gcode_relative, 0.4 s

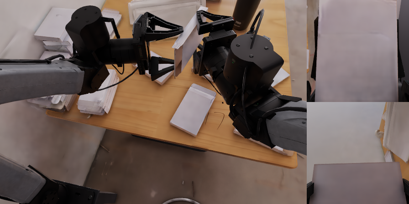R 419 -6 225, 89 46 -7, -7 -1 -100, 86. L 359 42 227, 19 -98 -1, 7 0 100, 98. Camera 63 1 546, 43 18 -88, 20 -98 -10

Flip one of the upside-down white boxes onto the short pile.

T1 G91 G1 X0.0 Y0.0 Z0.0 A0.0 B0.0 C0.0 S83.6
T2 G91 G1 X-2.8 Y-6.6 Z-0.1
